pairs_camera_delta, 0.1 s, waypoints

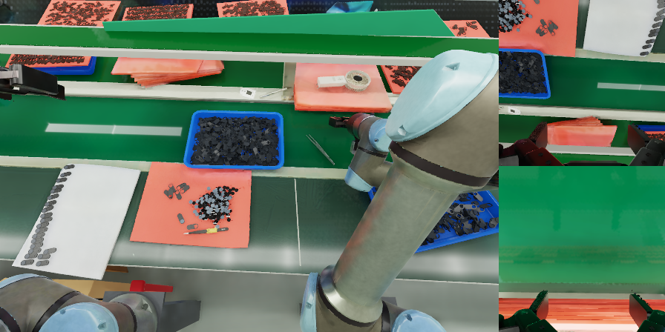R 351 -168 902, 4 -31 95, -100 -3 3, 88. L -368 -125 430, 1 -5 100, -100 1 1, 88. Camera 755, -1 -46 -89

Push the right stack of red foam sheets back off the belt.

R: position x=+1 y=-23 z=+34
